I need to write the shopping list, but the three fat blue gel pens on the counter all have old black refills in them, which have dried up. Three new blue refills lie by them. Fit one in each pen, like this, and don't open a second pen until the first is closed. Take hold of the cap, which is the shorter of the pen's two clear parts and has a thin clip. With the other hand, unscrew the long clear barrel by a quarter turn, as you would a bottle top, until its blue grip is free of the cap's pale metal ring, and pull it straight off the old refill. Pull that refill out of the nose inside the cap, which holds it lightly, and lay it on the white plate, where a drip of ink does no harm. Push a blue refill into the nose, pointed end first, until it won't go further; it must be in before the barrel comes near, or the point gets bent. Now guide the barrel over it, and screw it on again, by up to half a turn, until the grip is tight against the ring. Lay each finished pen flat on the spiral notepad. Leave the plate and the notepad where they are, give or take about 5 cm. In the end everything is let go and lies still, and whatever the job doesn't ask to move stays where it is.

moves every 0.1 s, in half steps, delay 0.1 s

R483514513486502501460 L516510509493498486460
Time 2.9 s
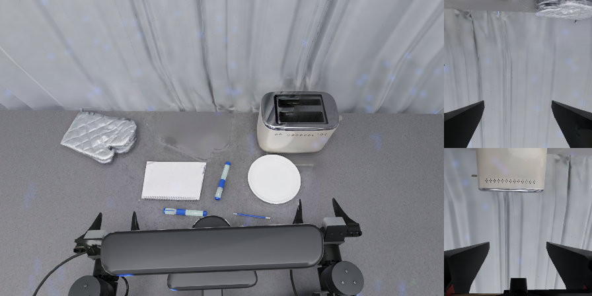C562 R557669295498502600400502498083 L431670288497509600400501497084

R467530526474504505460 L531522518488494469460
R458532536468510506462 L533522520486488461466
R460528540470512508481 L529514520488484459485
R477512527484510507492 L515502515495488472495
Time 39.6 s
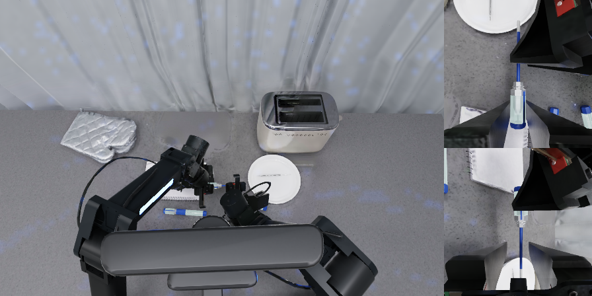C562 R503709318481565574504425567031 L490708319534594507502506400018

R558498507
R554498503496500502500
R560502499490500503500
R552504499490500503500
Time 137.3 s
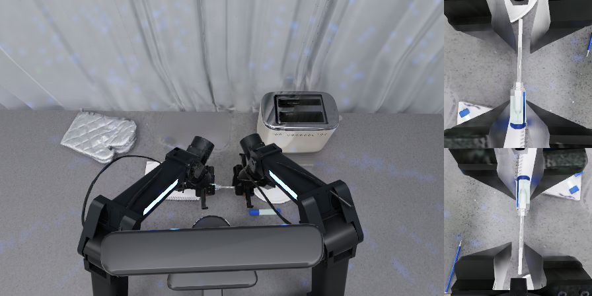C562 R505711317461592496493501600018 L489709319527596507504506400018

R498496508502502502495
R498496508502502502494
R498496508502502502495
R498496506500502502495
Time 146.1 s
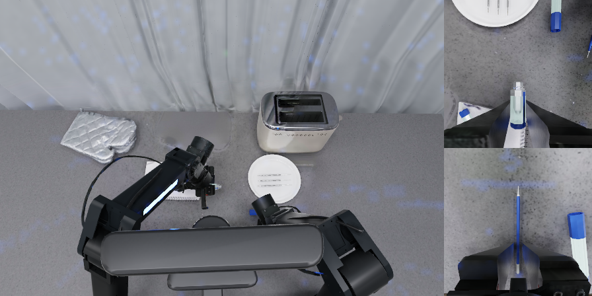C562 R527731282488599501517501599013 L489709319527596507505506400018

R500504500
R500504500500500500487
R500504500500500500487
R502504506502502500495
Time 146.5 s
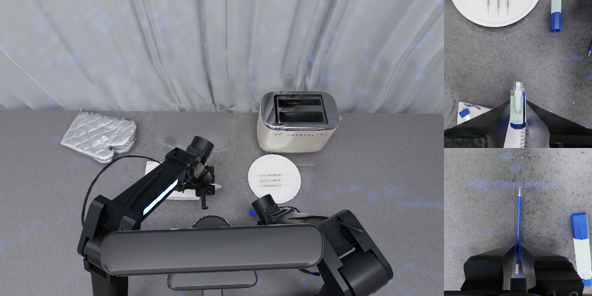C562 R527731281488599499517503599003 L489709319527596507505506400018

R502504508
R502504508
R502506506
R501472512508500498497
R501438516510500499497
R498434532520496501497
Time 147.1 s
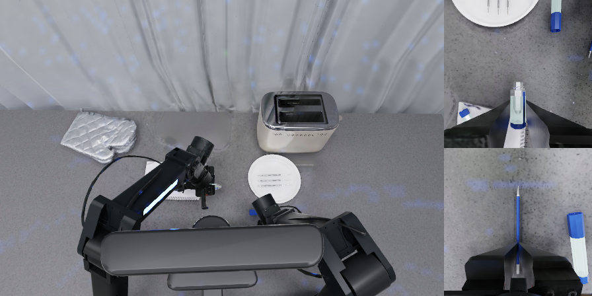C562 R527728283488599503517500599003 L489709319527596507505506400018

R500454540528494501497
R499474550534492502497
R495478562540492502497
R495482566542492504497
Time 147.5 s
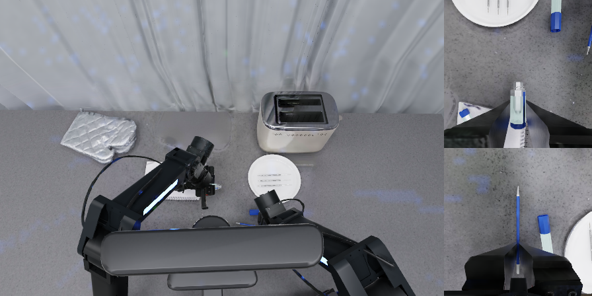C562 R527721290487597519515483597003 L489709319527596507505506400018

R493480568542492504497
R493478568542490504497
R493476568542490504497
R493478568542490502497
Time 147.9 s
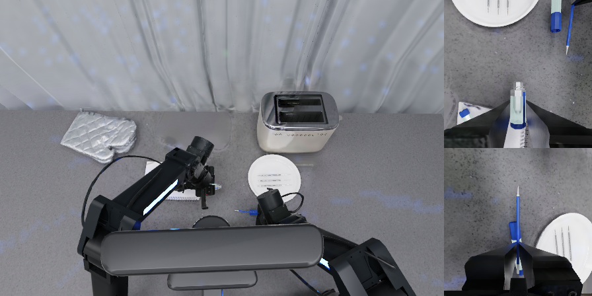C562 R526718302482588544510458590003 L489709319527596507505506400018

R493478568544490502497
R491476566544492502497
R491476562540492504497
R492478548530494504497
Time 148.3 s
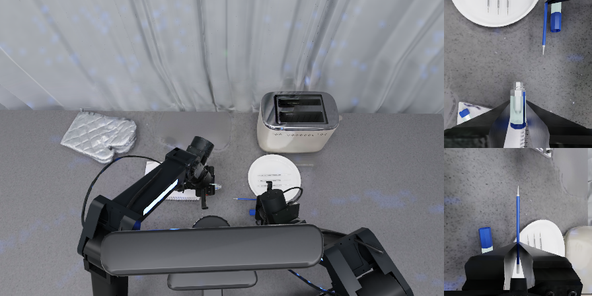C562 R525716312479576562507438578003 L489709319527596507505506400018

R484480533522494501497
R477482521516496501497
R475484517512496501497
R481484515510498501497
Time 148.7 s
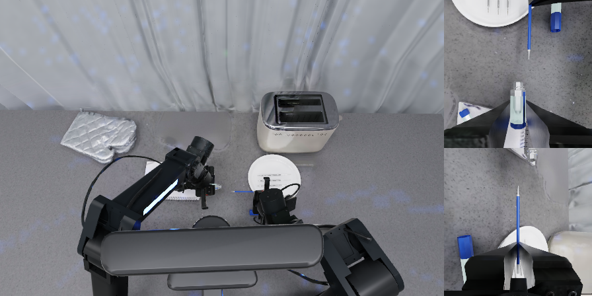C562 R522714316477569568506431572003 L489709319527596507505506400018

R483486513510498503497
R485488513510498503497
R483488513510498503497
R483488513508498500497
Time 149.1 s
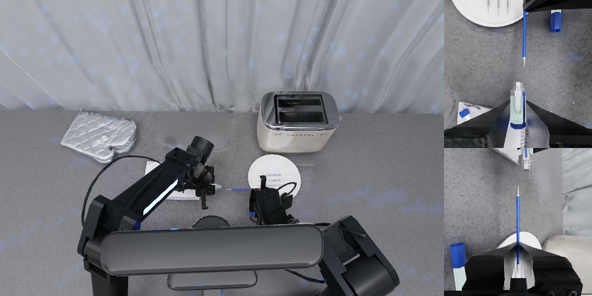C562 R520713318476567571505428569003 L489709319527596507505506400018

R488490509506500500497
R494492506
R498494504
R498494504
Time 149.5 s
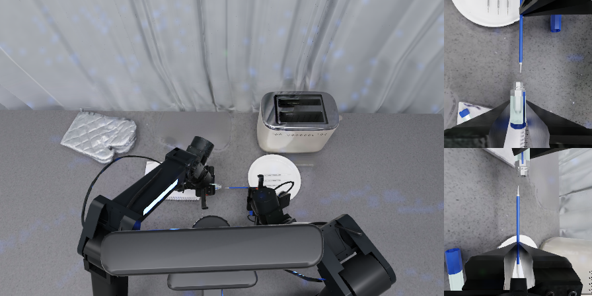C562 R518712319477565572505427568003 L489709319527596507505506400018

R498494504
R498494504
R498494504
R498496504
hold
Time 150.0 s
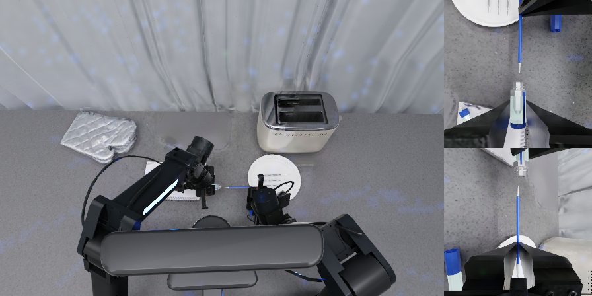C562 R518712319476565573505426567003 L489709319527596507505506400018

hold
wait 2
R496498500500500498506
R494494500500502496500
R484496497
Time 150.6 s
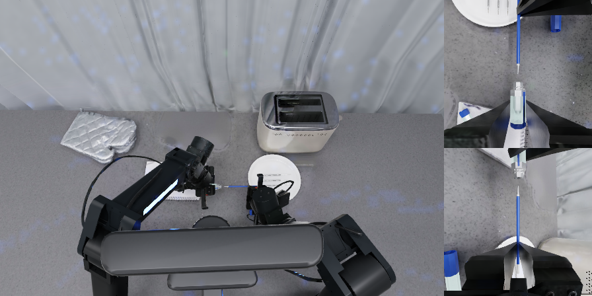C562 R517711320476564573505426567003 L489709319527596507505506400018

R478496497
R470498496
R466500494
R466500494
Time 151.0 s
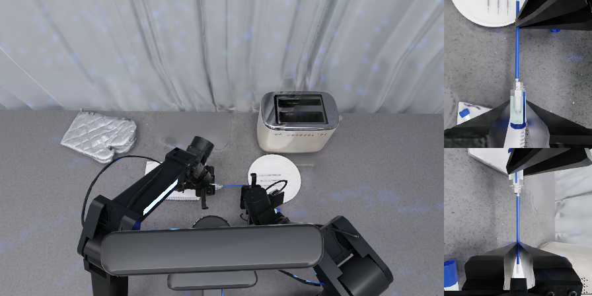C562 R512710319477564573504425566003 L489709319527596507505506400018

R472500495
R478502497
R486502497
R488502497
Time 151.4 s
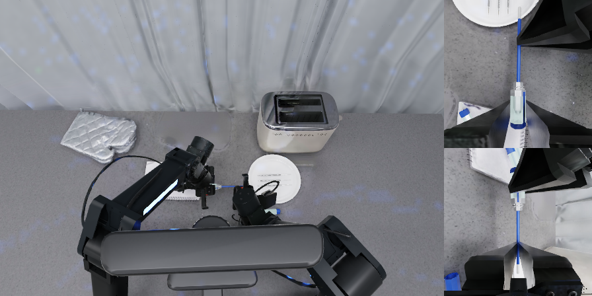C562 R507709319478564573504426567003 L489709319527596507505506400018

R484500497
R480500497
R478500497
R476500497
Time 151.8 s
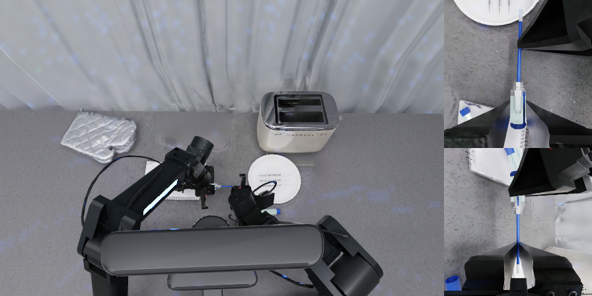C562 R505709319480565574504425567003 L489709319527596507505506400018

R480500497
R484500495 L504498498
R488500497 L506498496
R488500497 L506498496
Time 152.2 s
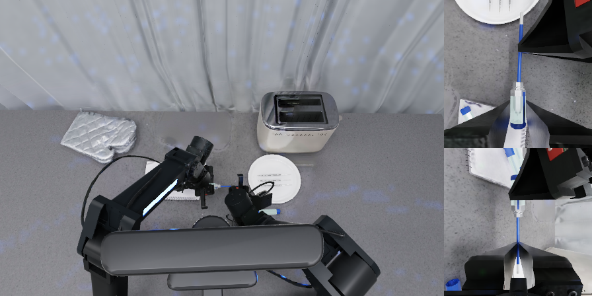C562 R504709319481565574504425566003 L489709319526596508506506400018

R488500497 L506498496
R488500497 L506498496
R488500497 L506498496
R490500497 L506498498
R492500498 L506500498
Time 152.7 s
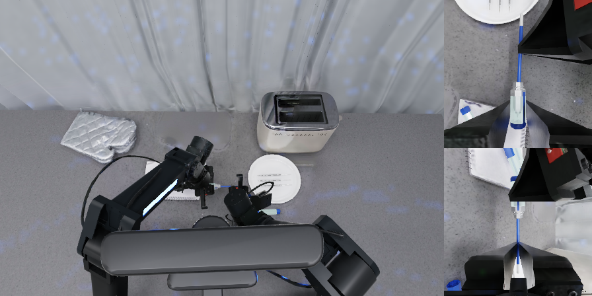C562 R504709319480565574505426567003 L489709319527596507505506400018

L500500500
hold
R498500500500500502528
R498500500500500500528
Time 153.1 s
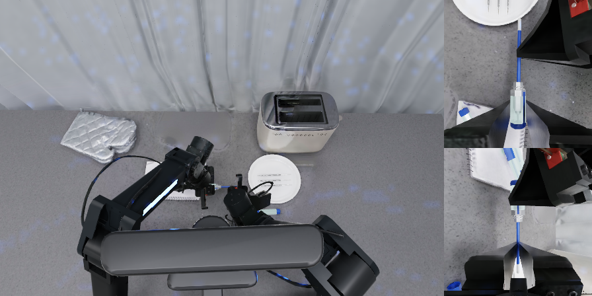C562 R502709318477565573505426567012 L490709318529595506505505400018

R506500500500502498519 L492502506
R516504503500506494500 L479506511503496510490
R516504503500506494500 L482504509504498508490
R512502503 L488502505
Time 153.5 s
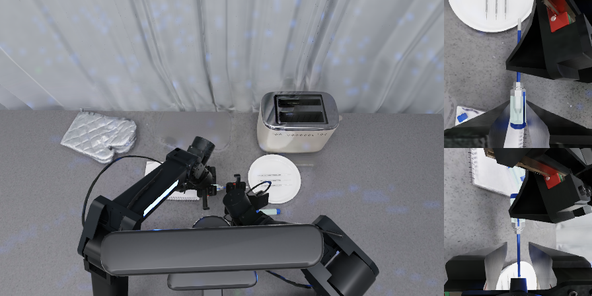C562 R502709318477564573505426567031 L490708318529596506504505400018

R506502500 L492502504
R532502504 L496502500
R562502505
R558498507
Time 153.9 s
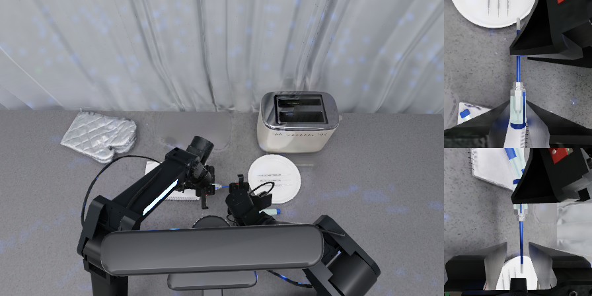C562 R509710319480566573506427568031 L490709319528596507505506400018

R550496505498494502500
R556500501492492502500
R558502499492494502500
R539508486480492503500
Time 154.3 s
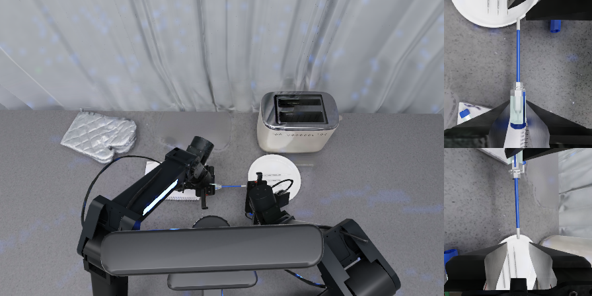C562 R521711319480568570506429570031 L489709319528596507504506400018

R525512475468490502500
R518514469460490504500
R518520463456490502500
R516520463456490504500
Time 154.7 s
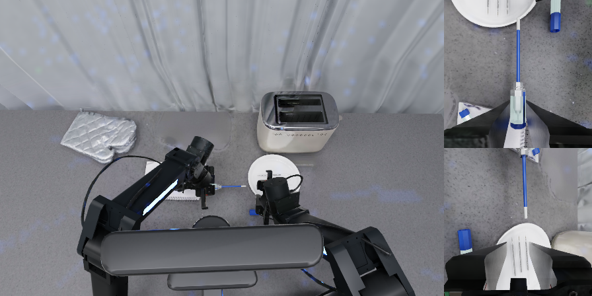C562 R525712316476580556505444582031 L489709319528596507504506400018

R516518463456492504500
R516520461456492504500
R518520459456490504500
R518520459456490504500
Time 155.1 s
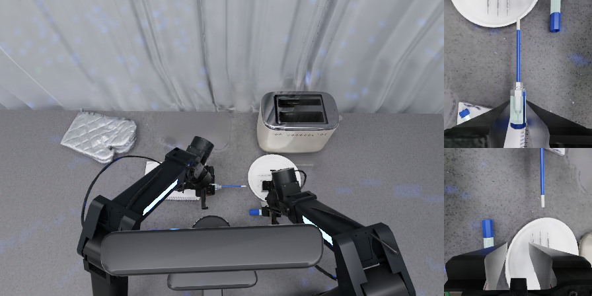C562 R529716310472592529502471596031 L489709319528596507504506400018

R516520461456492504500
R509514472470494502500
R505516478480496501500
R503518486486496501500
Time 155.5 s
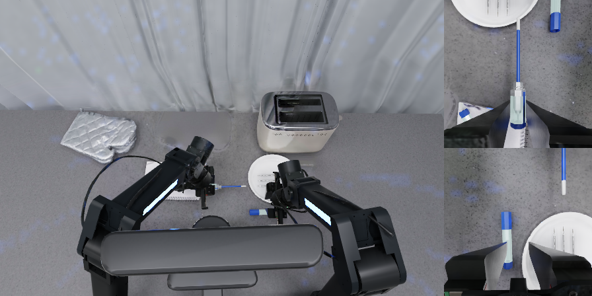C562 R532719306471595510499490599031 L489709319528596507504506400018

R503518488488498501500
R503516490490498501500
R503514490492498502500
R502514492492498502500
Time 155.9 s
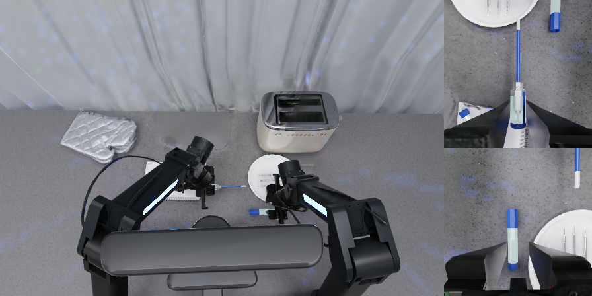C562 R533722305470595504498495600031 L489709319528596507504506400018

R500514492492498504500
R500510492492498504500
R498504494494498502500
R498500496
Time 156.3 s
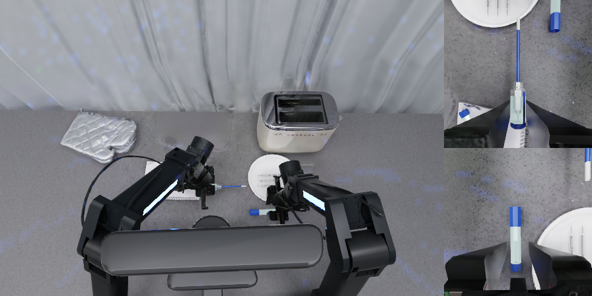C562 R533724304470595500497499600031 L489709319528596507504506400018

R498500496
R498500494
R498500496
R498500496
